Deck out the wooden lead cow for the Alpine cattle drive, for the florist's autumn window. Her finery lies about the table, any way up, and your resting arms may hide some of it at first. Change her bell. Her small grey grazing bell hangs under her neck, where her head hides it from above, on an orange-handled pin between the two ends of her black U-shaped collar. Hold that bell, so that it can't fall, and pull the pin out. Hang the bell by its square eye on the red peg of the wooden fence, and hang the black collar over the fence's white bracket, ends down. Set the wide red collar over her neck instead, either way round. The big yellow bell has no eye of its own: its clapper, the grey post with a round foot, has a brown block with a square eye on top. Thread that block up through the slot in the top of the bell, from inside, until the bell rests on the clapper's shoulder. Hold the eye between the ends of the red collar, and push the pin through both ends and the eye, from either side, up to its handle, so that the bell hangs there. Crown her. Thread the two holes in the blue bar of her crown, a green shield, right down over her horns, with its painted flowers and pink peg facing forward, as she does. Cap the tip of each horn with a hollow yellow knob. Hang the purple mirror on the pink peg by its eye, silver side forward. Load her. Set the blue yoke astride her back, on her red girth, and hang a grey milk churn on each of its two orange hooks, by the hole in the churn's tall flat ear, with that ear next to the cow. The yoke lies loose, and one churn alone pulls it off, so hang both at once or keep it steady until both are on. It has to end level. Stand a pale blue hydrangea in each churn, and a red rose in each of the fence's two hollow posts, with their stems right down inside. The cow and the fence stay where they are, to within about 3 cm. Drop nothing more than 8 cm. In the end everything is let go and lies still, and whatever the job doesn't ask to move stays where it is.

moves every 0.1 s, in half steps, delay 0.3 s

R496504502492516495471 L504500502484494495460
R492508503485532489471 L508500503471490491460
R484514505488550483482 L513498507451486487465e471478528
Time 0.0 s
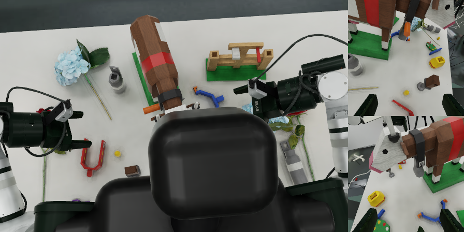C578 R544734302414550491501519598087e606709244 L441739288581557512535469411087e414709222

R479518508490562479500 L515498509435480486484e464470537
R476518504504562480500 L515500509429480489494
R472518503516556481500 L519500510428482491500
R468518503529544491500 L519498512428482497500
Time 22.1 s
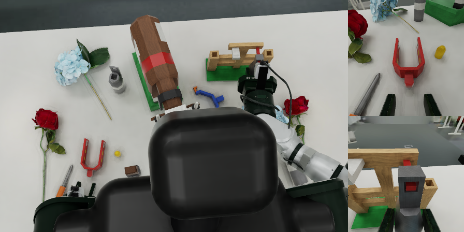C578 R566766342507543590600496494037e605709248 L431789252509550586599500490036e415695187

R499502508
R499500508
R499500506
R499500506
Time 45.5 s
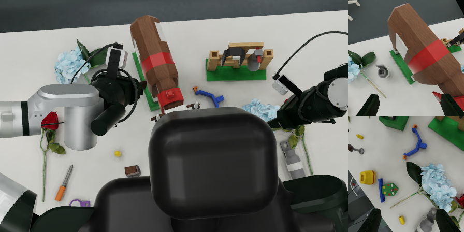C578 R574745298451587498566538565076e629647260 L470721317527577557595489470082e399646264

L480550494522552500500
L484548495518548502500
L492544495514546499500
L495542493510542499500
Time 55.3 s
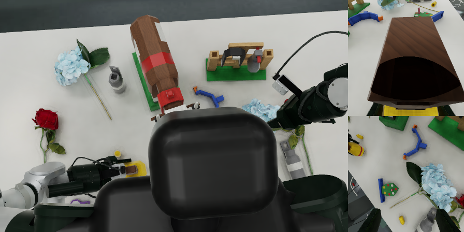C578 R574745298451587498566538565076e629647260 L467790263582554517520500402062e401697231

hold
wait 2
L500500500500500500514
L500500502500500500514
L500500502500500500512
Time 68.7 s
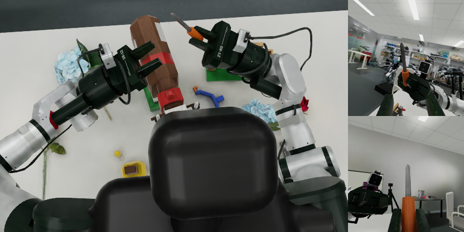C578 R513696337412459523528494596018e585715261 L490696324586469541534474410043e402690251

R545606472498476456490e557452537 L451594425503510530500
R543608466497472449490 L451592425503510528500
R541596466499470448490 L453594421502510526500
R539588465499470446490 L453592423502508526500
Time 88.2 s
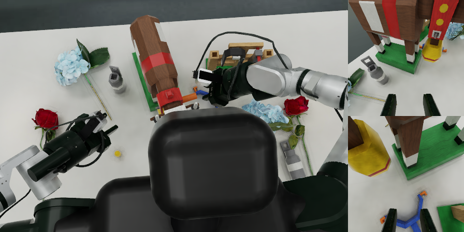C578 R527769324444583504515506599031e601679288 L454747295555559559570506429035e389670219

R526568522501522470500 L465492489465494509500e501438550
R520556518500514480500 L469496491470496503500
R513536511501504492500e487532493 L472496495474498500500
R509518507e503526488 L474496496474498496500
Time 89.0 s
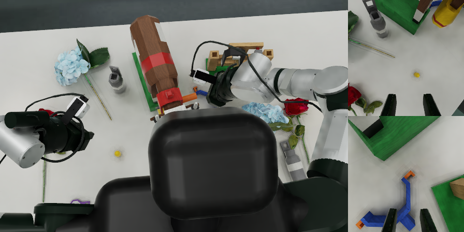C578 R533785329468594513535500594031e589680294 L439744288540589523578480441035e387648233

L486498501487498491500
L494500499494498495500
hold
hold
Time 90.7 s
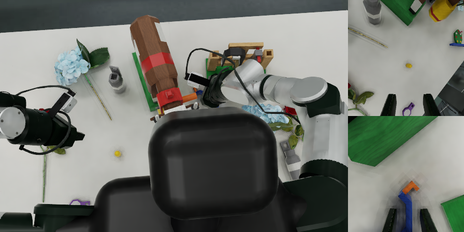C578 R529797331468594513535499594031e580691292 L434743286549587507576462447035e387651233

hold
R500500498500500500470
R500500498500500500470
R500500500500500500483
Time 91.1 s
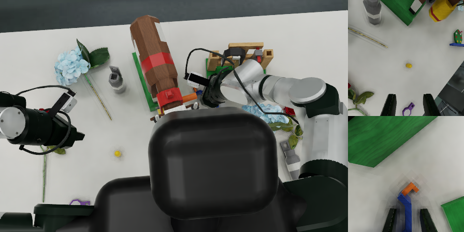C578 R529797331468594513535500594031e579691291 L434743286549587507576462447035e387651233

R502500502500500500494
R502500502500500500494
R500500500500502500494
hold
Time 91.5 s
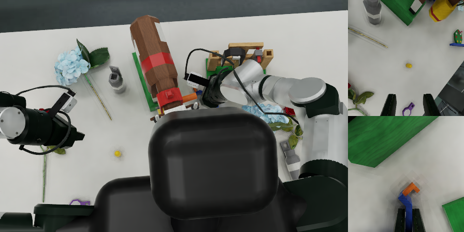C578 R529797330468594513535500594008e579691291 L434743286549587507576462447035e387651233

hold
hold
hold
R500492500 L507486511488488495500
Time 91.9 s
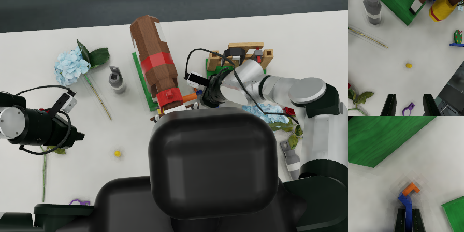C578 R529797330468594513536500593008e580691291 L434743286549587507576462447035e387651234

R500484500 L516472522475474492500
R504462498 L528452541465462487500
R510442497500498500494 L536440549457456482500
R517418493502492500493 L539434556456452480500
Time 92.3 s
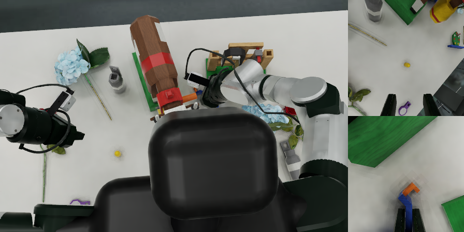C578 R529796330468594513536500593008e582688292 L435741288551586503579455459035e387653235

R519402490504488500493 L541432558455452482500
R511388487508482499493 L543428558453452482500
R503380486510476499493 L546424563453452482500
R489380487512470501493e545430492 L548420565455452482500
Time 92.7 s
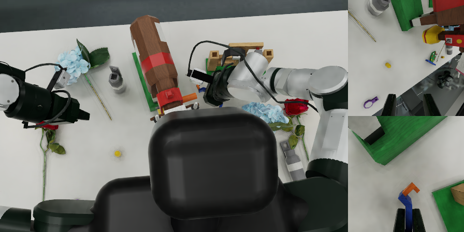C578 R532783329467594512533499594008e588679295 L441730296560580495580440501035e388658241

R483384488512468499493e537438489 L550416567457454482500
R471382491514462499493 L550414567459458482500
R465380493518456502494 L550414567461460484500
R456382496522450500494 L550414567467464487500
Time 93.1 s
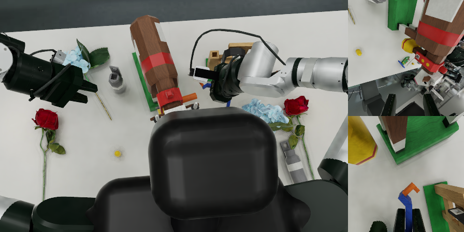C578 R532760326466593513515492599008e598663295 L449715308572569494562439550035e392662251

R452384496522446498494 L550414567471470487500
R444386499526440498494 L550412567475476488500
R442390503528436499493 L552412567479478490500
R439400504530434499494 L552412567484484495500
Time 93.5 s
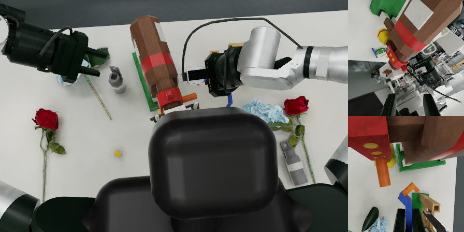C578 R525736324463592512481479596008e601651294 L459698322581559499536453580035e397661261

R437408506532434499494 L550414565490488495500
R441422509532434497494 L538436546496494498500
R443428511532434497494 L524462526
R447438513533434495494 L511486513
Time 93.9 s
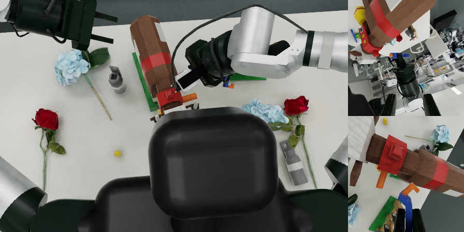C578 R513715324458590512439462570008e597642295 L469680335584554503520464591035e404658272

R448444515535436495494 L506494505
R450452516535436495494
R452456516535436493494
R454464518535436493494
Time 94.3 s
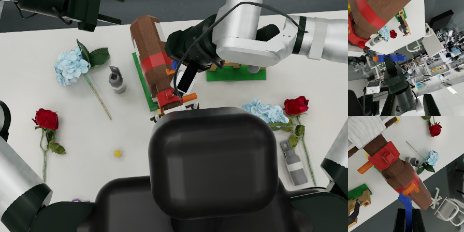C578 R502701327455589512414453522008e590639297 L473673341584553504518465592035e410655277

R456468520535436493494
R462474521535438491494
R462476521537440491494
R472486516527458492494e473514510
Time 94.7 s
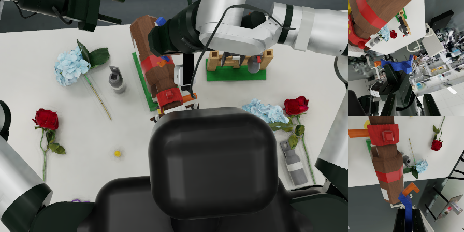C578 R493693330454588513415460467008e583638300 L473673341584554504518465592035e410655278

R485492511514476495494e483516507
R494498503504490498494
hold
hold
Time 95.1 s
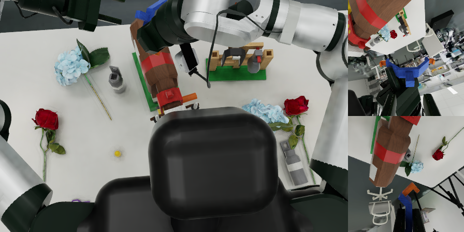C578 R487689334454587515432476431008e577639301 L473673341584554503519465592035e410655278

hold
L512506501
L524512502498502500500
L538520499
L544524502
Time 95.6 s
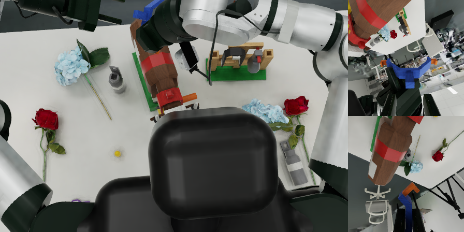C578 R487689334454587515434477428008e576640302 L473673341584554504518465592035e411655278

L538524499
L530524499
L518514498
L510508497
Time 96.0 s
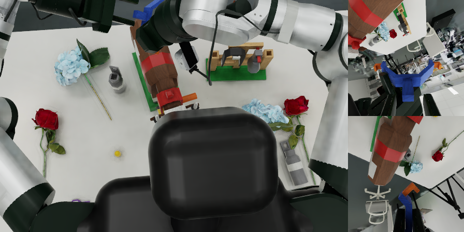C578 R487689334454587515434477429008e576640302 L480677341584554503519466592035e413657279

L502504500
L500504500
hold
hold
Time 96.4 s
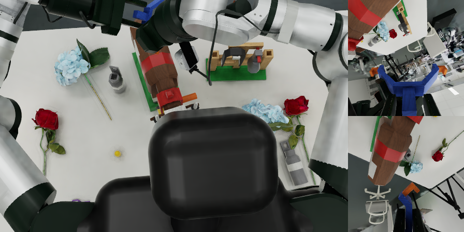C578 R487689334454587515434477429008e576640302 L484679341584554502519466592035e413658280

hold
L500502500500500500466
L500500500500500500466
L500500500500500500479
L500500500500500500486
L500500500500500500486
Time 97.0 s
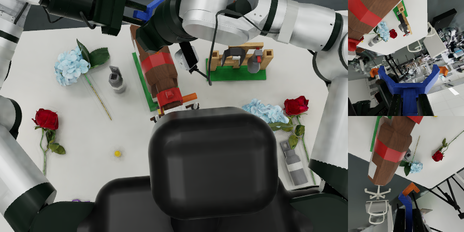C578 R487689334454587515434477429008e576640302 L484680341584554502519466592019e414658280

L500500500500500500486
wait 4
R500500500500500500540
R500500500500500500540
R500500500500500500540
R500500500500500500529
R504492500500500500515
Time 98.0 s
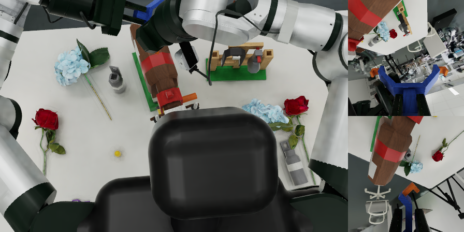C578 R487689334454587515434477429026e576640302 L484680341584554502519466592016e414658280

R508486499500500500506
R514470497
R521460494
R531446489
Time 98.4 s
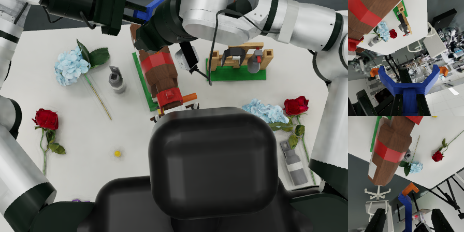C578 R487688334454587515434477429064e577639301 L484680341584554502519466592016e414658280

R542442484
R559494469493500507500e572512482
R574552455487502511500e599540475
R585586448472506518500
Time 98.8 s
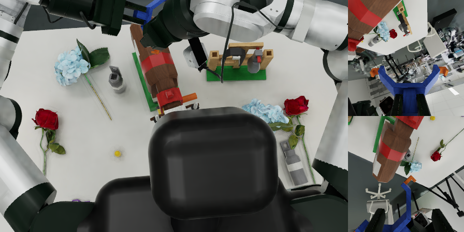C578 R492680332454588514434477429064e582637299 L484680341584554502519466592016e414658280

R581580447463506527500
R576574455457512532500
R568566458453518532500
R562560463453522532500
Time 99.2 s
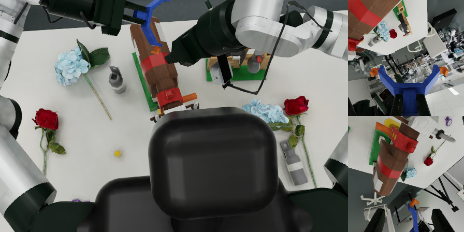C578 R506689323444583503436460434064e599643293 L484680341584554502519466592016e414658280

R557556467455524532500
R555552469455530530500
R553550473453532528500
R549548472453534528500
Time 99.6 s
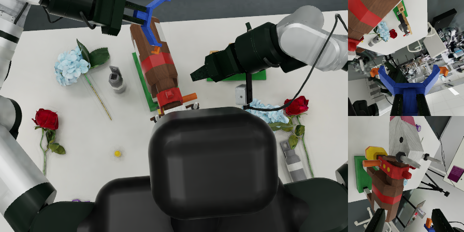C578 R519702314425565487444427460064e615653282 L484680341584554502519466592016e414658280

R549546474453538526500
R549548474452542524500
R549548474452546522500
R549548472452548518500
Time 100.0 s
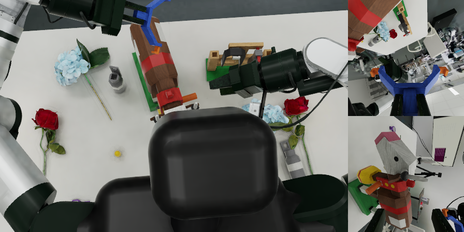C578 R529711308410542488458409499064e624659270 L484680341584554502519466592016e414658280

R547546470452548516500
R547546472451550514500
R545546472451554510500
R526528480472532503500
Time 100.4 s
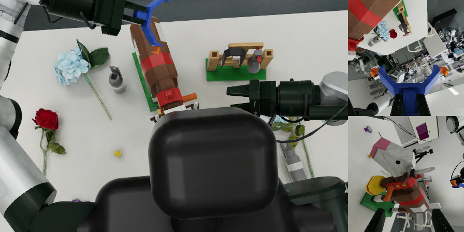C578 R538720304404526508479411541064e629662259 L484680341584554502519466592016e414658280

R507508489490508501500
hold
hold
hold
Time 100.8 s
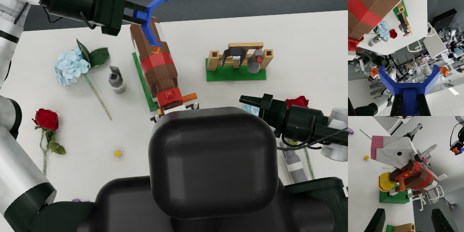C578 R545727299407525528499425566064e632662250 L484680341584554502519466592016e414658280

R519516492480522502500
R536534481462544503500
R543546470454550500500
R541542472454548498500
R537538473456544496500
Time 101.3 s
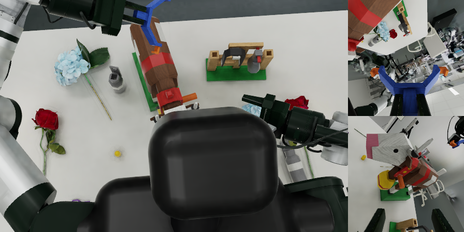C578 R547729299411527536508431572064e632661248 L484680341584554502519466592016e414658280

R532534475460542494500
R528528478466536495500
R526524482470532495500
R523520488474528494500
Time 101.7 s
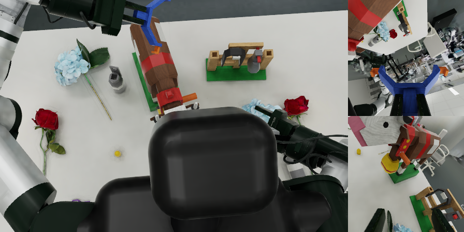C578 R556738294427544553533456583064e633660236 L484680341584554502519466592016e414658280

R521514492478526496500
R527516490476528494500e444560405
R532524485471532489500e444556431
R538532481463538485500
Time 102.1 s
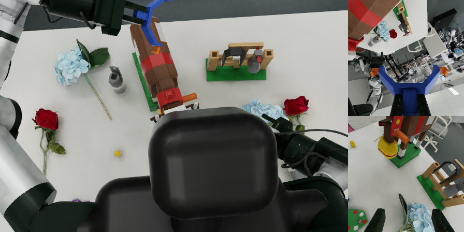C578 R561743290441559555549472582064e628669214 L484680341584554502519466592016e414658280

R542536478457542484500
R546540476451542481500 L502510498505512512490
R549546472448542477500 L503518494508524523490
R555550469446540475500 L509522491513536535490
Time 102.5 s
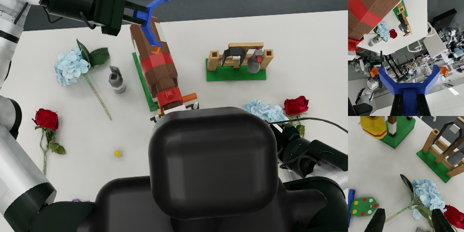C578 R569751285464580548570489571064e617684201 L484680341584554502519466592016e415658281

R558556463444540475500 L509530491516544544490
R568566458442538475500 L515534489518548546490
R572574454442534475500 L513538489518546546490
R574574455452526480500 L513544489516546546490
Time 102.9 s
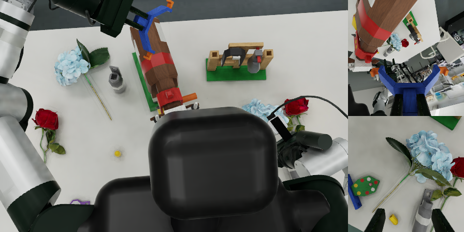C578 R581762277491598517588500547064e614695209 L484686339567573489549467580016e424654286

R572570456463518487500 L511548487516546546490
R558556461479510492500 L516560481518548546490
R543542472490506495500 L518572480518548546490
R526526480e512488501 L520578480511534533490e535502507
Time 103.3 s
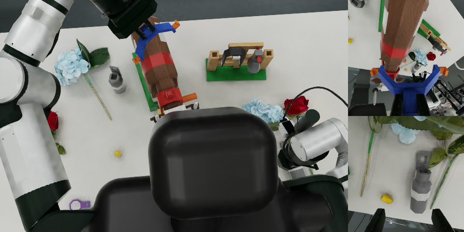C578 R594775269505599486595500530064e613701219 L486694337539590482578478558016e437650292

R515514487e512488503 L518576482506518519490e518510504
R507504495 L503548490503506508490
R502502496 L503526494
L500508502
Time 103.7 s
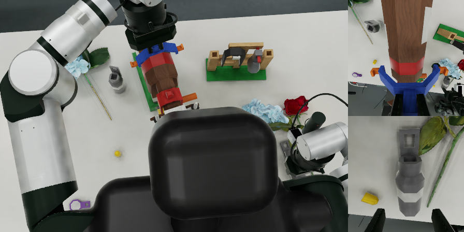C578 R602783264507598479596499526064e614700220 L490709334509598485594497533016e445650294

hold
hold
hold
hold
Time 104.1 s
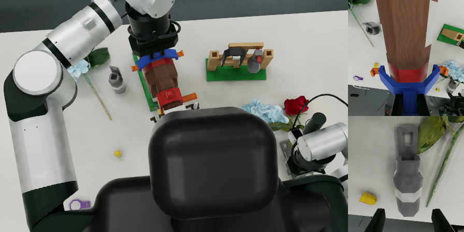C578 R603783264507597479596499526064e615700220 L490714333506599485595498531016e445652294

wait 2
L500502498498500502490
L500506498
L500512498
L500518500
L498526498
L500528498
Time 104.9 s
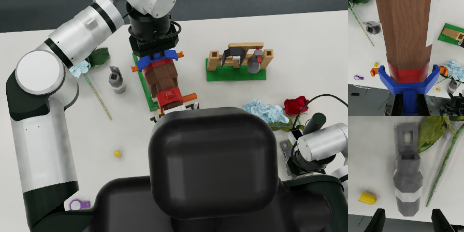C578 R603783264507597479596499526064e615700220 L490715333506599485595499531016e446652294

L498520498
L500510498
Le502492500
Le502490500
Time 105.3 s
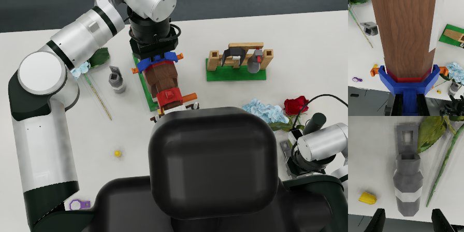C578 R603783264507597479596499526064e615700220 L490719333506599485595499531016e446654294

hold
hold
hold
hold
